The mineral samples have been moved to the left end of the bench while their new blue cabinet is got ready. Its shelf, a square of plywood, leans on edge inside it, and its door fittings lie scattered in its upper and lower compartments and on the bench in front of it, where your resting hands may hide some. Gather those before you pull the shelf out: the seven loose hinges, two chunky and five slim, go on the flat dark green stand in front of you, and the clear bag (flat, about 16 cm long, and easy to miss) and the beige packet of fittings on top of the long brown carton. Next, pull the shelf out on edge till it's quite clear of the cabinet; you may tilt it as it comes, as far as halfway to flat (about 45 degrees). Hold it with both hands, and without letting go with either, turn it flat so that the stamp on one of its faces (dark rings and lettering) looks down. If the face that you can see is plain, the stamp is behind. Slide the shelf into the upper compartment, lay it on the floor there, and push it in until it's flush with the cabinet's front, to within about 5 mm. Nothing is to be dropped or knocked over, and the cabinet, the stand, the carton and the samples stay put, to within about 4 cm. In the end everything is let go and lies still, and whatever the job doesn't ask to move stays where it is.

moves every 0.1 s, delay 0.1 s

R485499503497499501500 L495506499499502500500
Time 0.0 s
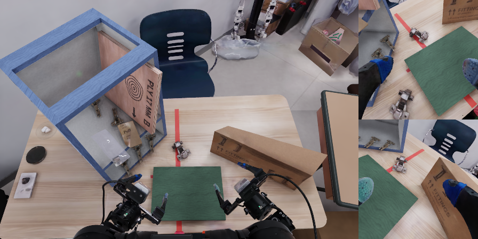C559 R534685313445528579575474561095e567653222 L477687305545544578583511446095e427650219

R472499506494497501500 L489513498498503500500
R464493509495496503500 L484516498498503502500
R463493509496496503500 L484516498497503502461
R462494509496496502500e496514517 L485516497497503501461
R462494509496496502500e496515519 L485516498497503501475
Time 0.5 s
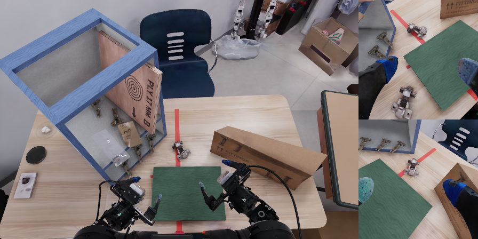C559 R520686315442536573572482567095e564658225 L473692304550545574580509440072e425648220

R474493507498497502500 L489511499498502501493
R474493508498498502480 L488511499499502501500
R469496509496498502480 L487513499498504500500
R463493510497496503488 L483517499497504501500
R474494507498497502500 L487511500
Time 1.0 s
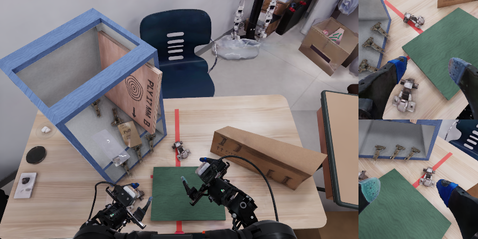C559 R504685318437540566569490572076e558665233 L468699302555548568575506434057e422647223

R475496507498498501500 L487511499499502501500
R470499508497499501500 L486513499498504501500
R464498509497498502500 L483516499497504502500
R475499507498498501500 L488511499498502501500
R475499507498498501500 L489512497498502500500
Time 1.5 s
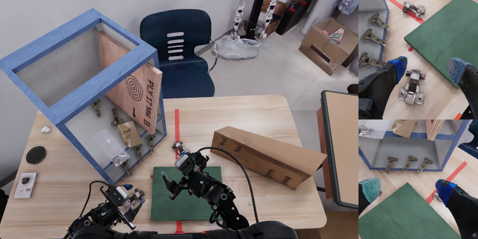C559 R488682320433541562566496575075e549671241 L462704302558551563571505430057e420647226

R470501507497499500500 L488514497498504500500
R463499507498498501500 L484517498497504502500
R474500505e495503520 L488512498498503501500
R475502504499499500500e498502521 L489512498498503501500
R471504503 L487514497497503501500e494498513
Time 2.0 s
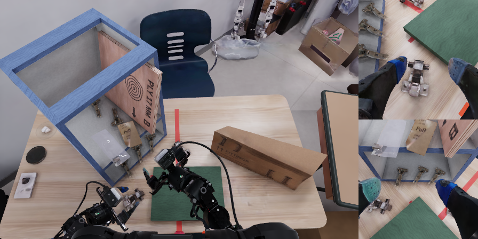C559 R474681323431541559565499576075e540673249 L457710301563552558567502426057e418648230

R465502502498499500500 L485515497497503502500e493497514
R473501502 L488512497498502502500
R480503501e498499518 L491510498499501501500
R482504501e502499519 L492509498499502501500
R483504500 L492508498e496498509
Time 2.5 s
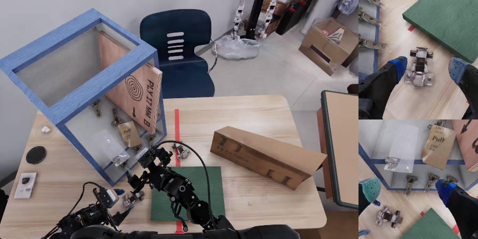C559 R460682323430542558564501577075e535673255 L452715300564555553563501423057e417648234

R487503500 L493507498499501501500e495497510
R489500500 L493506498
R491500501e504498515 L494504500499500501500
R492501502e506498518 L496504499
R495502502 L496504499
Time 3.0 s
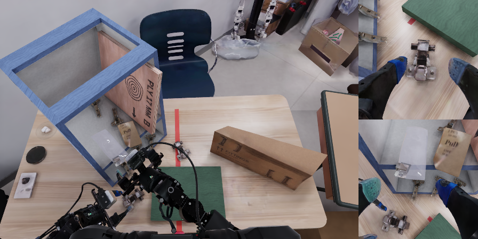C559 R453682321430542557564502577075e533672260 L450718299565556551562500422057e415648237

R495503502501501499500 L496503499499501500500e497498507
R494502501 L496504499e496497508
R495500501e504497513 L496503499
R499500502e507498514 L497501500
R502502504
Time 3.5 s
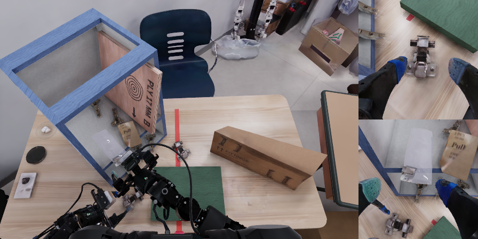C559 R450682321430542558564502577075e533672264 L449720298566557549561499420057e415647239

R503503503
R502502503
R502501503
R502501502
R501501501
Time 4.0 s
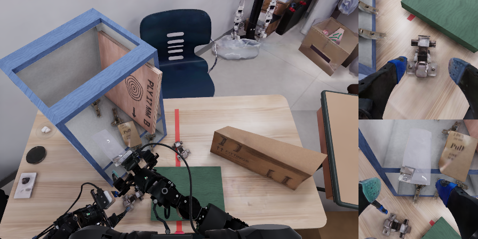C559 R450683321430542558564500577075e534671266 L449719298565557550561499421057e415647239

hold
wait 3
R494506506
R489513512
R487514512
R489512510e493494516
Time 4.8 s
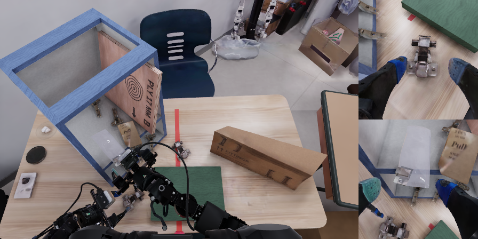C559 R448686324431542559565500576075e532671267 L449719299565557550561499421057e415647239

R489511509e495494517
R490511508
R493506504500500499460
R496501500500500500460
R497499499500499501460e503497509
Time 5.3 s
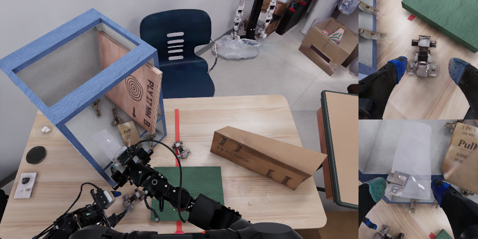C559 R444691328431543559565500576058e529669272 L449719299565557550561499421057e415647239

R498499499500499501460e505496510
R502494499501500499460
R504491497500500499460
R503481494
R504475493
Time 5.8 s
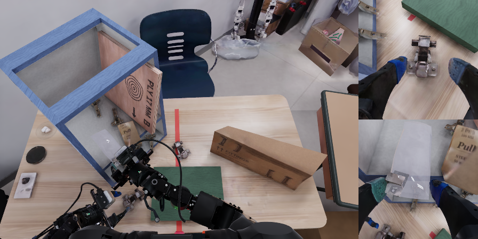C559 R445689328431544558565500576056e530668275 L449719299565557550561499421057e415647239

R502481495e509497509
R500491498e506496509
R499498498
R499498497
R499498498
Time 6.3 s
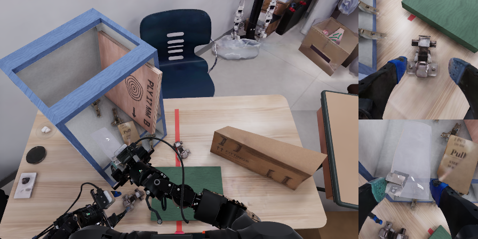C559 R446684327431543558565500576056e533667277 L449719299565557550561499421057e415647239

R499498498
R499499498
hold
hold
hold
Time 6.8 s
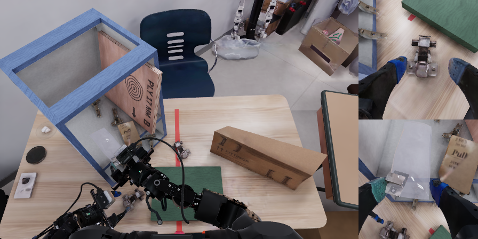C559 R446684326431543558564500577056e534667277 L449719299565557550561499421057e415647239

hold
R513495495502500501490
R526490489505499503490
R529492487504499503490
R528494486503499502490
R530491487504499503490
R534493487504499503490
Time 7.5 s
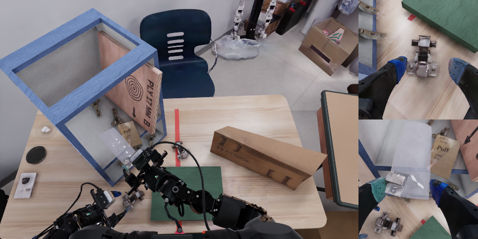C559 R458680322429536560563498577056e547668274 L449719299565557550561499421057e415647239

R522496491
R522497493501499501490
R529496493501499502490
R538499494502500501490
R523499495
